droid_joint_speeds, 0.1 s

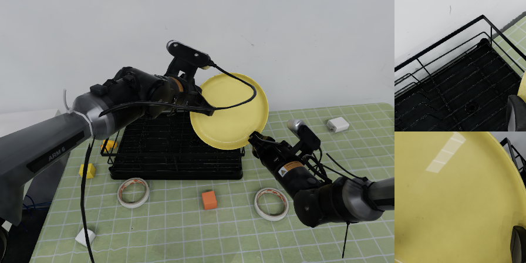R joints 36 108 -40 25 -52 39, 414 -88 204, 93 29 -22, 2 -65 -76, 4. L joints -29 103 -83 8 22 3, 468 53 299, 70 -31 -64, -55 -81 -21, 4. Camera 25 38 651, 68 3 -73, -2 -100 -6

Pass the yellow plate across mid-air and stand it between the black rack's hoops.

[0.00, 0.00, 0.00, 0.00, 0.00, 0.01, 0.66, 0.00, 0.00, 0.00, 0.00, 0.00, -0.04, 1.00]
